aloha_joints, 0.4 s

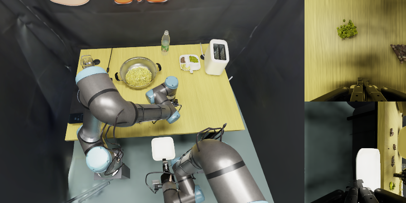R joints 196 -67 150 -153 -143 -157, 5 -36 -4, 82 3 -57, 57 3 82, 3. L joints 29 -68 116 -138 -90 -61, 368 -91 14, 0 0 -100, 0 100 0, 4. Camera -149 46 1096, 46 -2 -89, -6 -100 0
[0.498, -1.183, 2.017, -2.405, -1.572, -1.068, 0.05, 3.416, -1.175, 2.614, -2.677, -2.493, -2.735, 0.03]

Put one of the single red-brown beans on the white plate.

[0.497, -1.219, 2.004, -2.358, -1.572, -1.069, 0.00, 3.416, -1.175, 2.614, -2.677, -2.493, -2.735, 0.00]
